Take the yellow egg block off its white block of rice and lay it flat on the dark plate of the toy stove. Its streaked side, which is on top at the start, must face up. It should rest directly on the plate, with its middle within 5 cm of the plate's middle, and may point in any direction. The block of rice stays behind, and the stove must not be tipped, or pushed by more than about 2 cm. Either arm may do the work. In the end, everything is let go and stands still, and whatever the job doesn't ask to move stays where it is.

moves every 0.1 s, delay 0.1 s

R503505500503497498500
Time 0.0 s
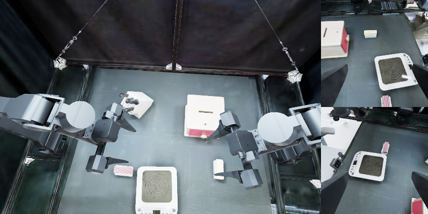C564 R533634279423563486483501599086 L480640288575564486482499402087

R507509500505495497500
R515520501511489493492
R520530501515483490492
R526540501519476487490
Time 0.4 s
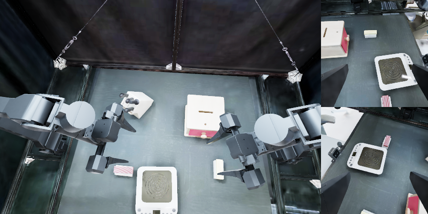C564 R537640280430570485473493596077 L480640288575564486482499402086

R528545500519473486500
R528548500517470485488
R527550501515469485500
R525552501511467486488
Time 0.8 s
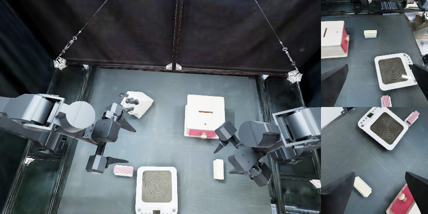C564 R548657280453586480436483575063 L480640288575564486482499402086

R523554500509466486500
R518554500505467487493
R515553500502468488500
R510544499499474491500
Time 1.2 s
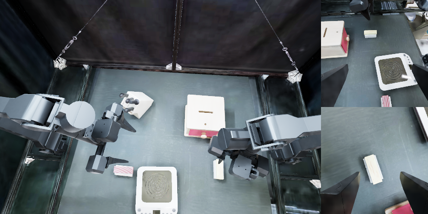C564 R557679280482594472407493537054 L480640288575564486482499402086

R506536499498479493500
R502523499498486496500
R501515500498491497500
R500506500499496499500
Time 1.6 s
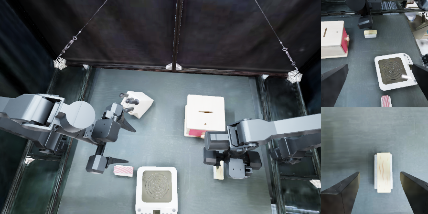C564 R560691280499594467401502511054 L480640288575564486482499402086

hold
hold
hold
R498504500
R495507501
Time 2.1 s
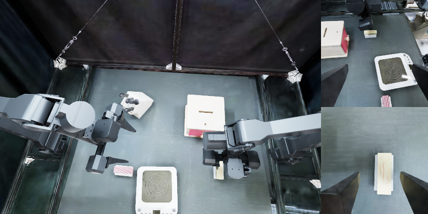C564 R559692280500594466400503509054 L480640288575564486482499402086

R494514502500501500492
R494519502500502500492
R496519501
R498516500
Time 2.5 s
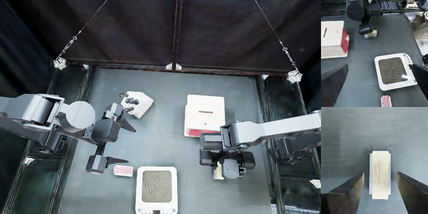C564 R557698280499594466401503510044 L480640288575564486482499402086

R500511500
R500507500
R500503500500500500468
R500501500500500500468
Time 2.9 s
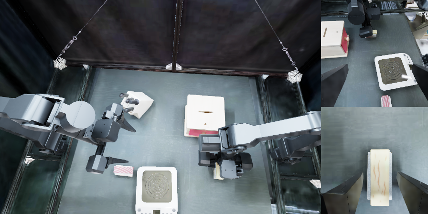C564 R557702280499594466401503511039 L480640288575564486482499402086

R500500500500500500482
R500500500500500500493
R500500499500500500493
R500500500500500500493
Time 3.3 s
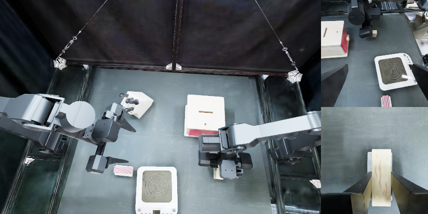C564 R557702280499594466401503511021 L480640288575564486482499402086

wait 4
R500495500
R500491500
R498480499500502500490
R495472499500504500490
R479471494500510500490
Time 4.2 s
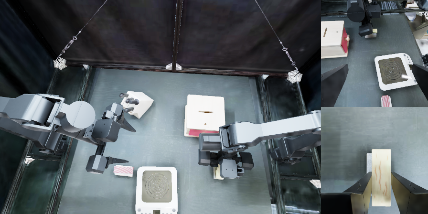C564 R556697280498594466401503512021 L480640288575564486482499402086

R464473490499514500490
R451484486499516500490
R447494485500516500490
R444500483500516500490
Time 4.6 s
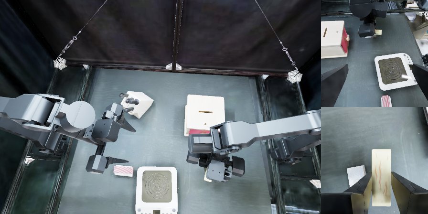C564 R542689276493594467405504531021 L480640288575564486482499402086

R443499484500517500490
R444500484500517500490
R443499484500517500490
R446501485499517500490
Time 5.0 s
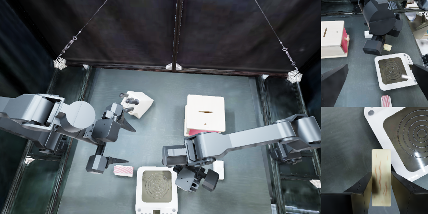C564 R519690271485594471415503552021 L480640288575564486482499402086

R449503486499516500490
R459505489500513500490
R467506490500510500490
R480507494500506500490
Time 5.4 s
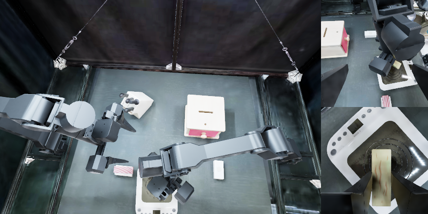C564 R500692266480595474427503569021 L480640288575564486482499402086

R490508497
R497505499
hold
hold
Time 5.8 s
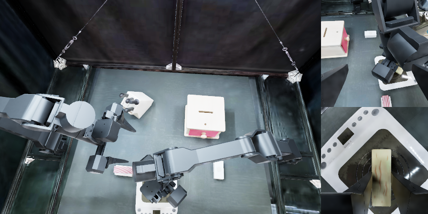C564 R496695265479595475430503571021 L480640288575564486482499402086

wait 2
R500503500
R500507500
R500509500
R500510500
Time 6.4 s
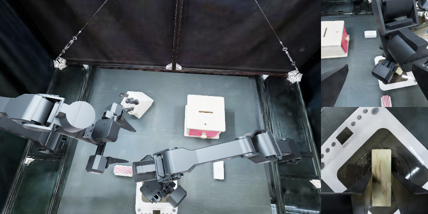C564 R496696265479595475430503571021 L480640288575564486482499402086

R500508500
R500505500
hold
hold
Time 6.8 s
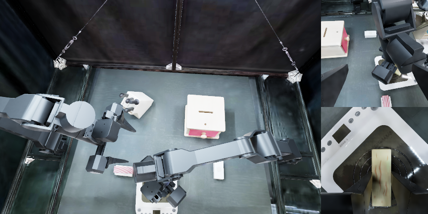C564 R496699265479595475430503571021 L480640288575564486482499402086

hold
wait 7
R500500500500500500518
R500501501500500500518
R500500500500500500513
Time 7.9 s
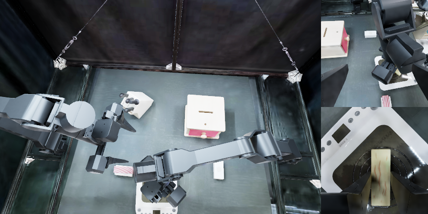C564 R496699265479595475430503571033 L480640288575564486482499402086

hold
hold
hold
hold
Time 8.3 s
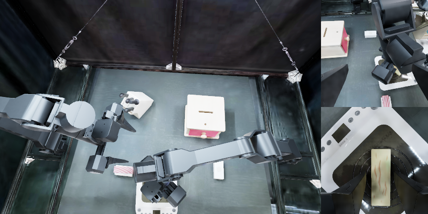C564 R496699265479595475430503571038 L480640288575564486482499402086

hold
R500494500
R500490500
R502476502500500501511
R505468505500500500511
R508465509500500500511
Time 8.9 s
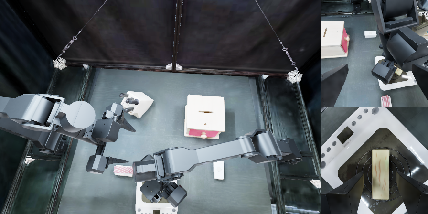C564 R497693265479595476430503571046 L480640288575564486482499402086

R510469512
R508480509
R506487506
R503494503
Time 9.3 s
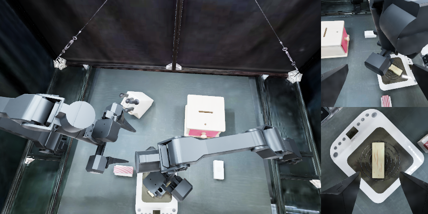C564 R499682269479595476430503571052 L480640288575564486482499402086

R501498501
hold
hold
hold
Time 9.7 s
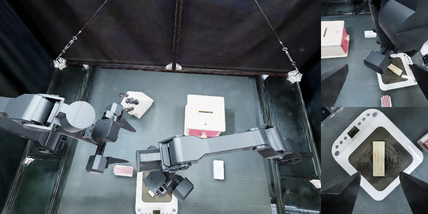C564 R500682269479595476430503571052 L480640288575564486482499402086

hold
hold
hold
hold
